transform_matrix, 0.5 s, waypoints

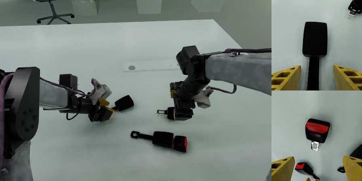R 391 -144 86, 25 16 -95, -97 4 -25, 74. L 445 106 32, 33 -76 -56, -89 -44 7, 49. Camera -5 32 575, 70 -5 -71, -8 -100 0
right matrix: 0.004 -0.968 0.249 0.391 -0.986 0.037 0.161 -0.144 -0.166 -0.246 -0.955 0.086; gripper: 0.074
left matrix: 0.303 -0.894 0.329 0.445 -0.477 -0.442 -0.760 0.106 0.825 0.073 -0.561 0.032; gripper: 0.049

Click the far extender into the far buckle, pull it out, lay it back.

right matrix: -0.118 -0.957 0.265 0.400 -0.980 0.156 0.127 -0.151 -0.163 -0.244 -0.956 0.060
left matrix: 0.217 -0.914 0.343 0.454 -0.462 -0.405 -0.789 0.105 0.860 0.013 -0.510 0.050; gripper: 0.048
